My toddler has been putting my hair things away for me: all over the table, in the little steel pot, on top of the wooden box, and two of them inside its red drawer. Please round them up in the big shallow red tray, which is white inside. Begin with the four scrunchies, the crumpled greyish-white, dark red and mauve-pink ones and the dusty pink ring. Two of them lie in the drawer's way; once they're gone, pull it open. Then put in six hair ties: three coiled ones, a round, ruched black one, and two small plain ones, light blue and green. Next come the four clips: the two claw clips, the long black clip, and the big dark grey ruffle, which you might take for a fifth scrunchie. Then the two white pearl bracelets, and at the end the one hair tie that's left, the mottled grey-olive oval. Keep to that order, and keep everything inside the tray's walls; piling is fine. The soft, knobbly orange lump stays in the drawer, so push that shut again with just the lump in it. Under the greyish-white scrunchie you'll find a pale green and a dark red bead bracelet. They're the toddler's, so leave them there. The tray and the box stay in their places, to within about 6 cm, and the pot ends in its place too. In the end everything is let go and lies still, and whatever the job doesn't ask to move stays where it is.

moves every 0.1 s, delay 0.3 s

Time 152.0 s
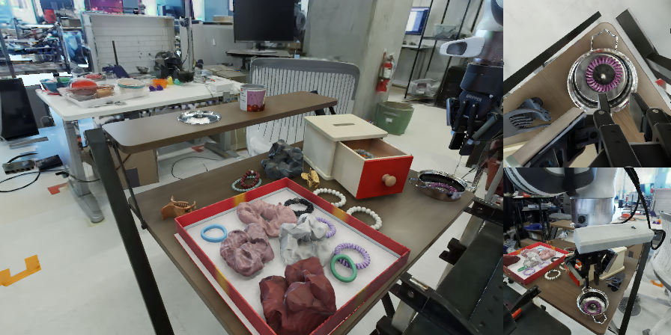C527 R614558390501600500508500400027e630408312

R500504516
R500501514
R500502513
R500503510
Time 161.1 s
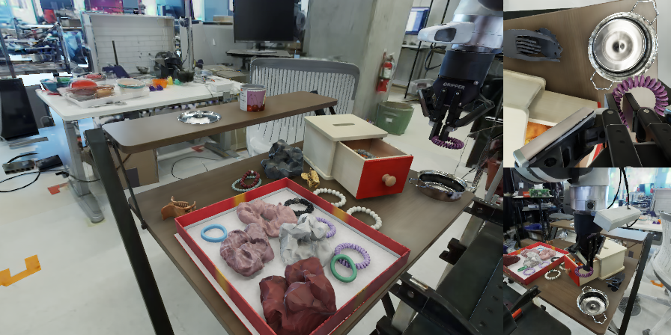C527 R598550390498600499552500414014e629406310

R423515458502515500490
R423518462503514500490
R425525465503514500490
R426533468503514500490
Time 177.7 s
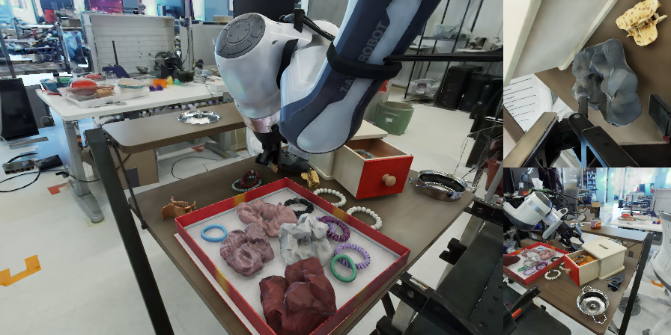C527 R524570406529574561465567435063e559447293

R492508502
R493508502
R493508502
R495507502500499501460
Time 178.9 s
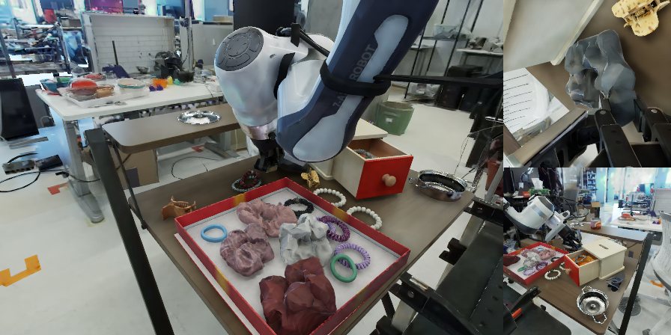C527 R522573408527574561465567434025e558451295

R501499498
R501499498
R501500498
R501500498
R501490498
R501481498
R501468498
R503458497
R505463496
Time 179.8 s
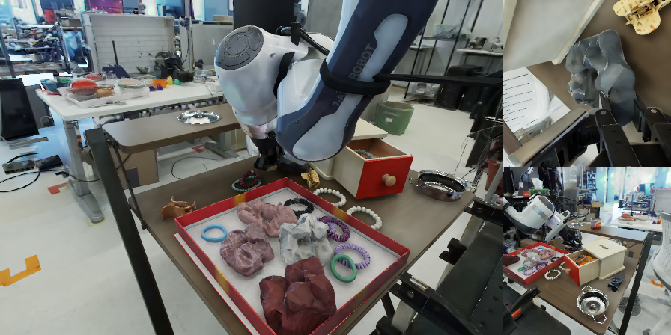C527 R522573408527574562465567435024e559451295

R508472495
R510483494500501497490
R510491494500501497490
R510493495500501497490
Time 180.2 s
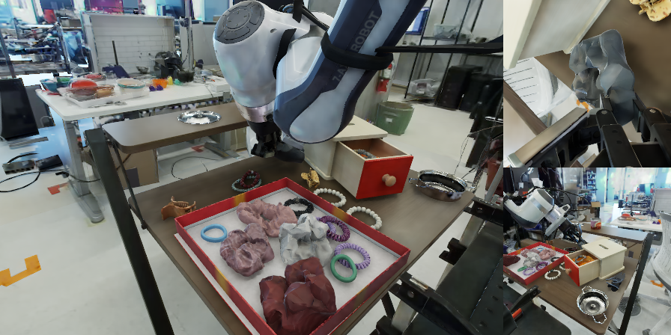C527 R520565409525575562464566434023e560446295

R507493497501501497490
R505492499
R502494500
R501496501
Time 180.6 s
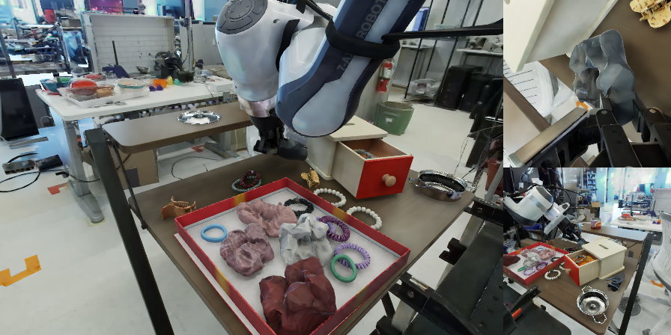C527 R521564408526575561464566434023e560444294

hold
hold
R499502501
R499502501
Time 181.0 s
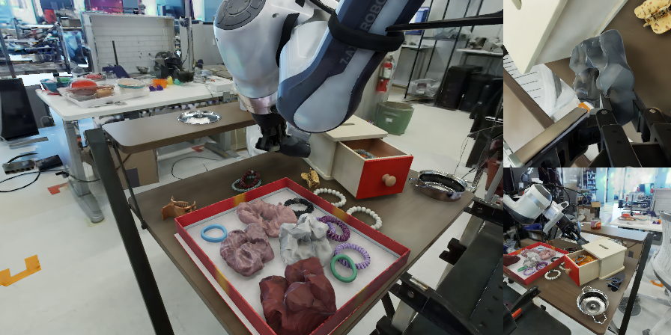C527 R522561407527574561466567434023e560442293

R498502501
R498502501
R498502501
R498502501
R498502501
R498502501
R497493491500503500490
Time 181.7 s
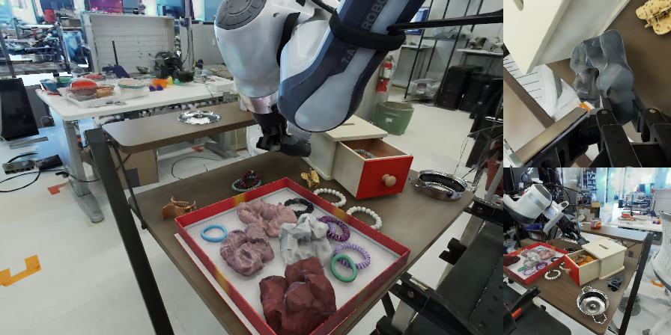C527 R523561407527574561466567434023e560442293

R496483481499506500490
R493476459499509500490
R490471439499510501490
R490472418498510501490
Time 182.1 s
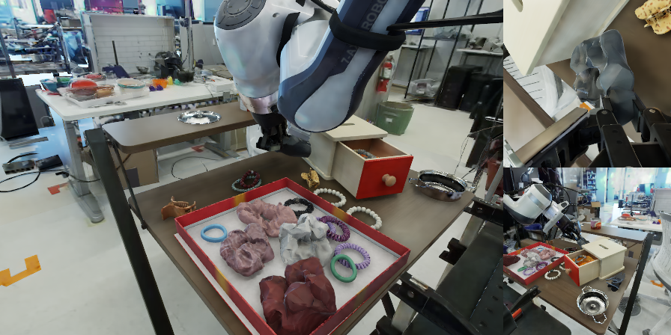C527 R523561407528574561465567435023e560442292

R493475403497510501490
R498485404497511501490
R501494409497512501490
R505510431497513501490
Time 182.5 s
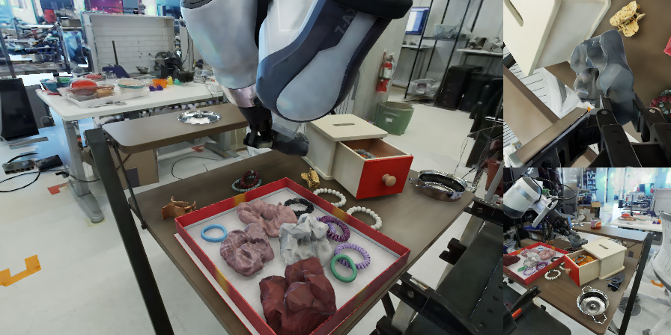C527 R518554393533573560460569439023e560436284

R507522451497513501490
R508528474497510501490
R507530489497507500490
R506529497498504500490
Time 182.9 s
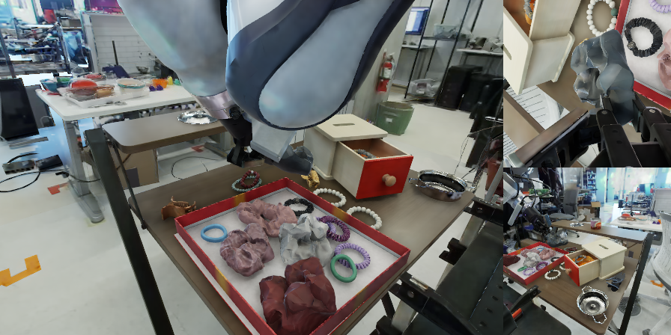C527 R515552368539572557454569444023e561429272

R502528500498503501490
R498522501498502501490
R494516501498502502490
R493511501497502503490
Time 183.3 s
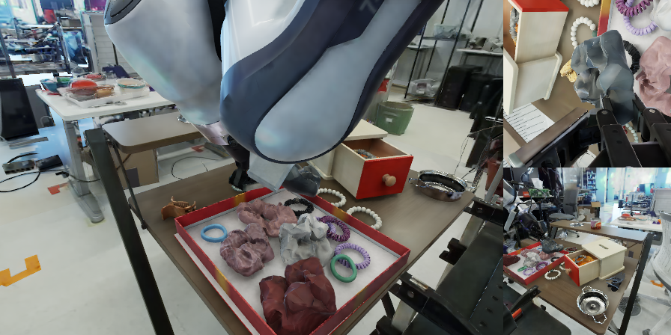C527 R518559363542572555452569446022e559432271

R493509501497502503490
R494508501497501503528
R494508501497501502528
R495507501498500502528
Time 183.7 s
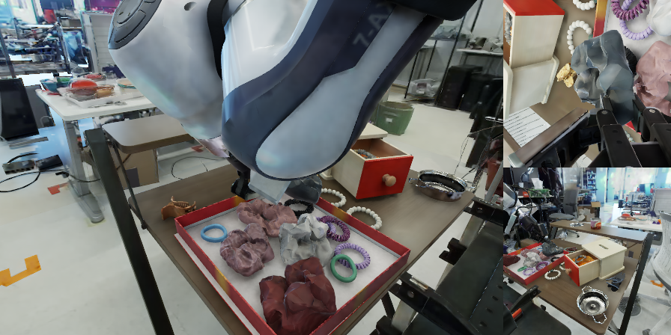C527 R518562363543572555452570447022e558434271

R496506501498500501519
R498504501498499500510
hold
hold
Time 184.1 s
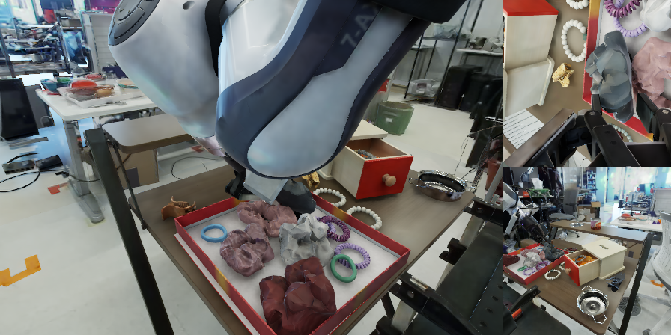C527 R517563363543574553449568447045e558434272

hold
hold
hold
hold
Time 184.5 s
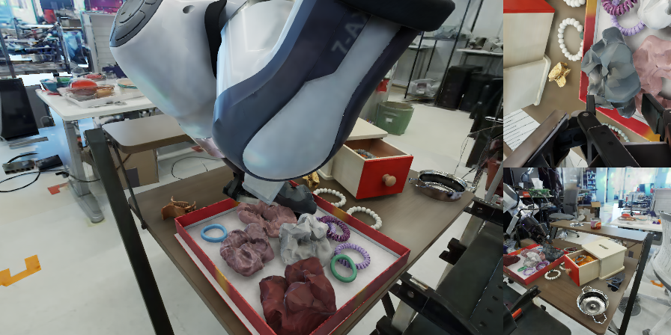C527 R517564363542574552449567446050e557435272

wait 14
R495489492
R489479485
R489461483500501503500
R492447484500502504500
R516442498500503509500
R541442512500504514500
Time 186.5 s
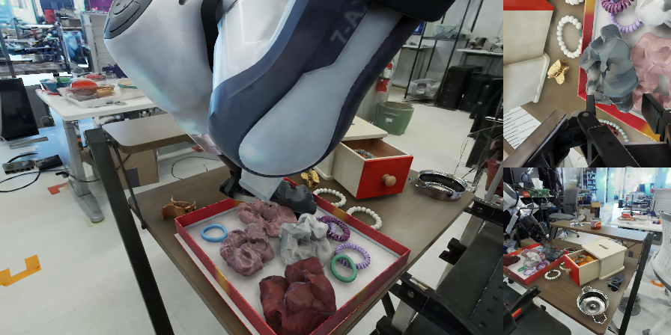C527 R514562362541575552449566445050e558433272

R569461527499505516500
R587480535499504518500
R596495536498505518505
R597503535497505519505
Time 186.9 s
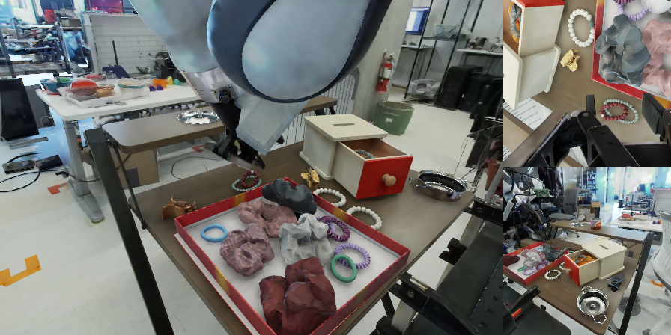C527 R515547364535578551442561446050e565423271

R594505534497505519505
R589503534497504519500
R587502535497504519500
R585501536497503518500
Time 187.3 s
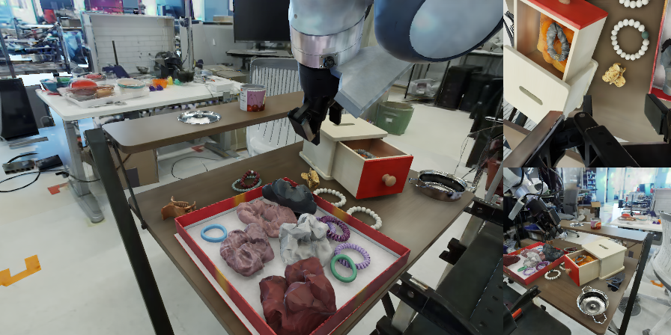C527 R542544378523584549429549449055e577411279

R581501537497502517500
R557499525497501513500
R547499522497500512500
R531497515498499509500
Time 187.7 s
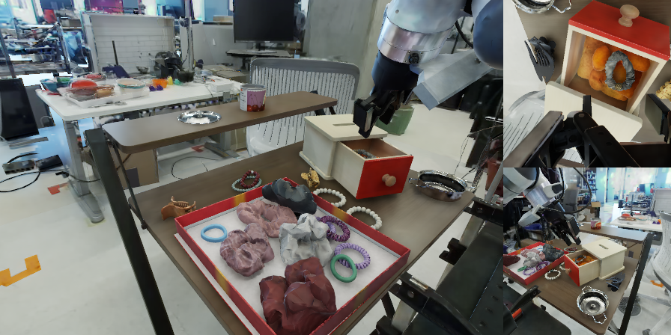C527 R569546391509588546418533453056e588408291

R531500515498499509500
R532500518499499508500
R536504520498500508500
R539502524499500508500
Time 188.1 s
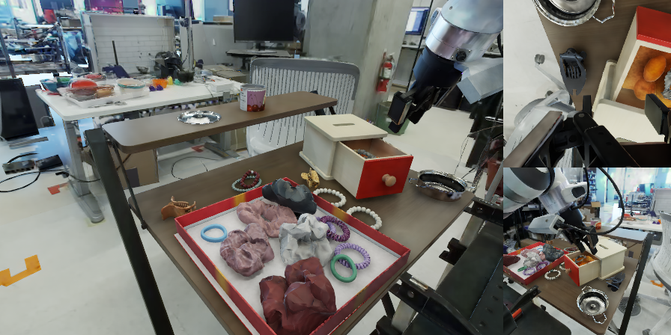C527 R586547399500590544414522455056e603407304

R533523522498500511506
R528543519497501513506
R513558516497501512505
R498565514498500510500
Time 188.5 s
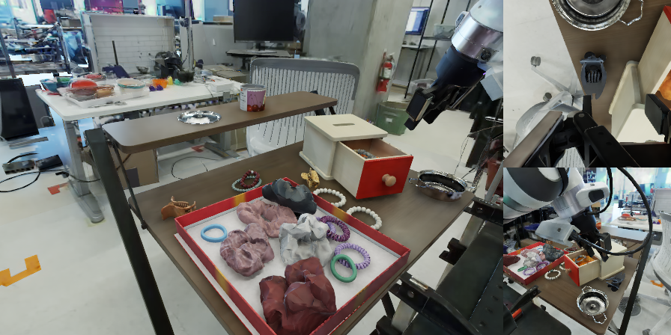C527 R597547404492590542411513456057e619408311

R489552512499498507500
R485535509499498504500
R490519508
R494509506
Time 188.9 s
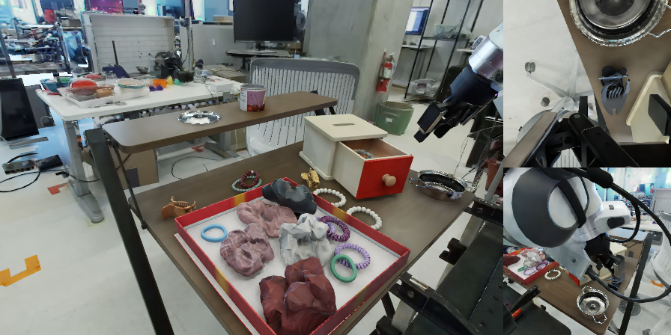C527 R605559408484590540409503459062e631416321

R497506504
R498507502
R498507501
R498507500
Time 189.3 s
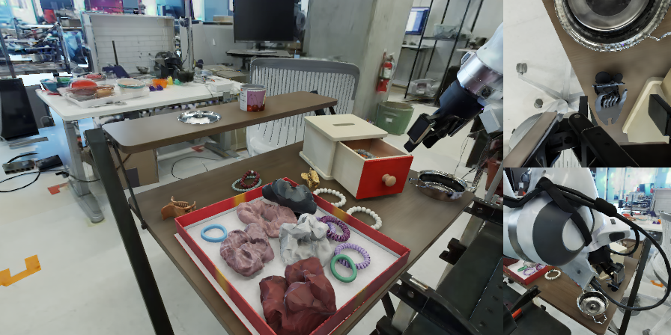C527 R602564410482590540409501458062e631421325

R498505500
R499502500
hold
hold
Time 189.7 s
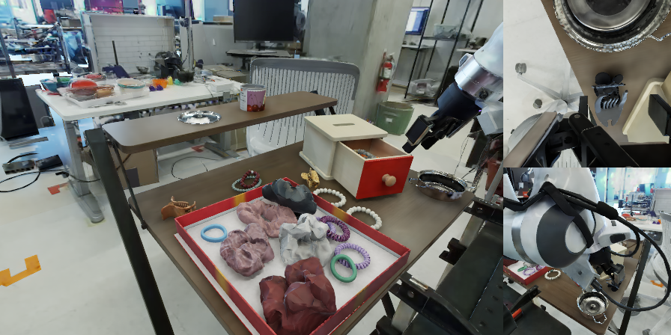C527 R602565410482590539410500457062e631422326

R501498500
R501498499
hold
hold
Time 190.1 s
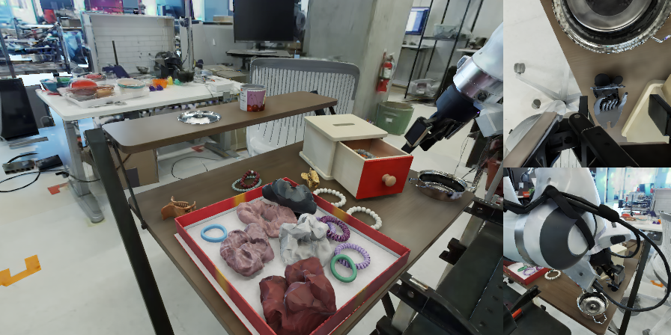C527 R601566410482590539410501457062e631423327

hold
hold
hold
R500507502500497500500
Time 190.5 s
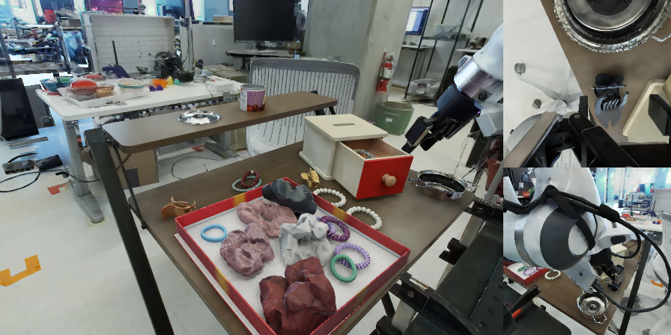C527 R602566410481590540410500457062e632423327

R500514506500494500500
R499522510500494500500
R499529514500495499500
R498531515500496498500
R494530514500496498500
R494526513500497498500
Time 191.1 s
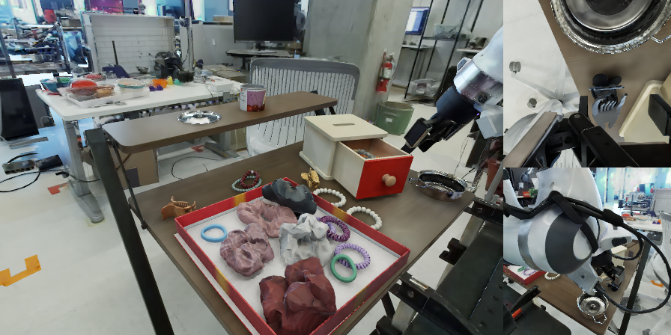C527 R601567411479590539411499455062e634425328

R494523512501497498500
R496517510501497498500
R497512508501497498500
R498508506501498498500
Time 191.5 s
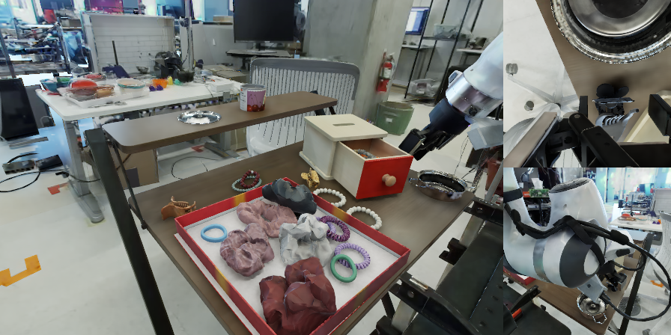C527 R601574413478590538411498454062e635431332

R499506505501498498500
R499505504501498498500
R499505504501498498500
R499505503501498498460
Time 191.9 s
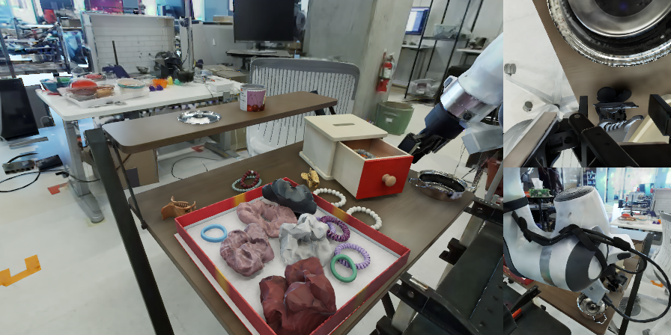C527 R600576414478590538412498453062e634433333

R500505503500499498460
R501503502500500499460
R502501501500501500460
R503501500500501500460
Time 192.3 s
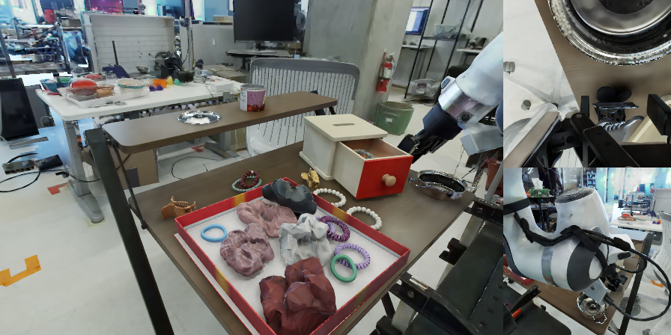C527 R599577415478590538413500451054e634434334

R502501499500500500460
R501501499500500500460
hold
hold
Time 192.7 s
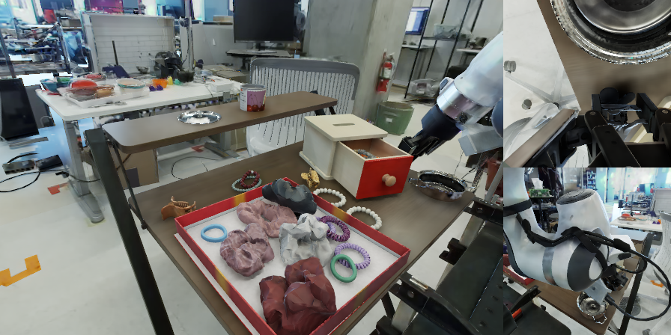C527 R599577416479590539413500451040e633434334

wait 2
R500491498
R500482498
R500469498
R500456498
R501460496
R504468493
R504479490498499498490
R503487488498499498490
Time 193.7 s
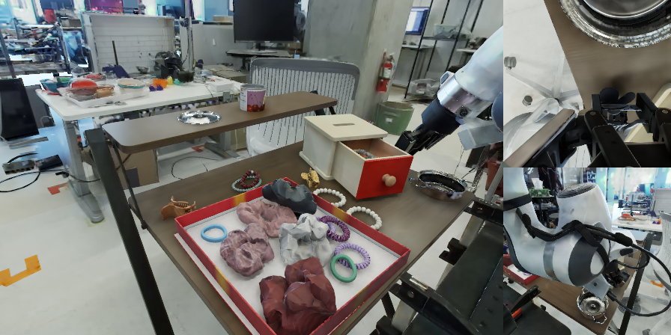C527 R599573417478589540412500452040e634433333

R501490489498498498490
R501490490498498498490
R501489492
R502490495
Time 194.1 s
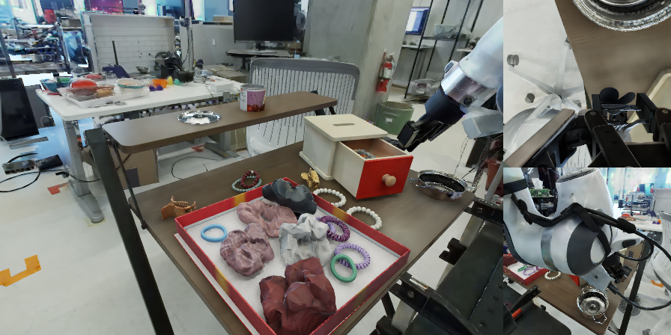C527 R599569417479589540412500453040e636429330

R503494497
R501498499
hold
R498503501
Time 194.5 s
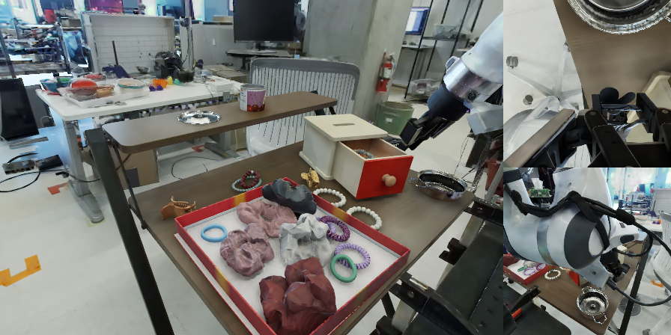C527 R600566415479590538413501451040e637426329

R498503502
R498503502
R498503502
R498503502
R498503502
R499503502
R499502503
R499501503
R499500504
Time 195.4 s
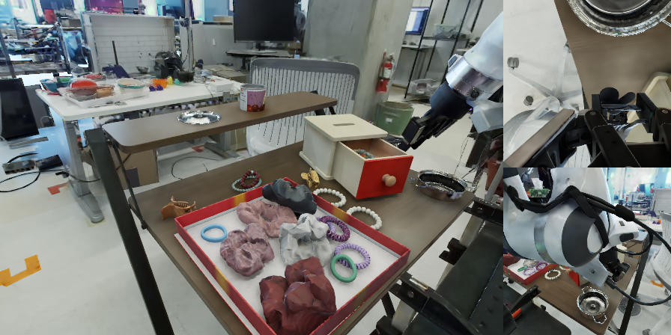C527 R600566415480590538413501451040e638425328

R499500504
R499500503
R499500502
hold
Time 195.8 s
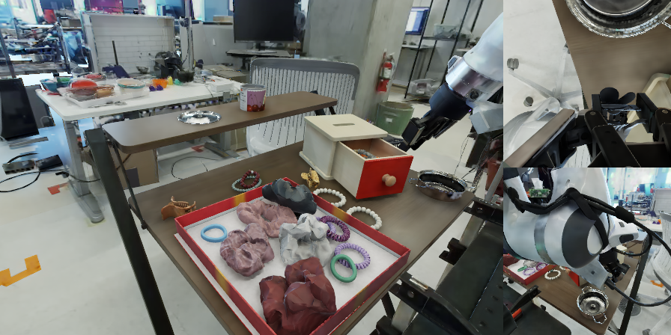C527 R600566415480590538413501451040e638426328

hold
hold
hold
hold
